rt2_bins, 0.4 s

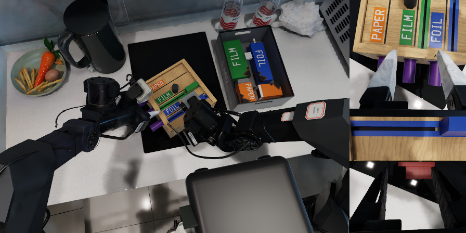R 315 -62 104, 46 17 -87, 35 -94 0, 44. L 392 54 138, 30 -66 -69, -90 -43 1, 41. Camera 162 40 743, 29 -7 -96, -24 -97 0

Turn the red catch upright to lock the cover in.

0 128 128 128 128 128 128 148 101 162 118 146 137 148 149
